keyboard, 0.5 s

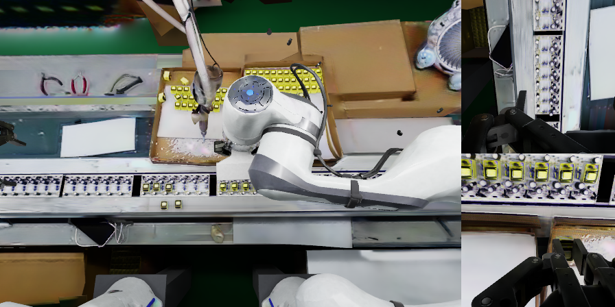R 18 690 208, -2 100 1, -100 -2 -4, 17. L -486 561 147, 0 100 0, 0 0 100, 88. Camera 762, 0 96 29, 100 1 0

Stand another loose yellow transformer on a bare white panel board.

R> a53 f8 s26 e1 x17
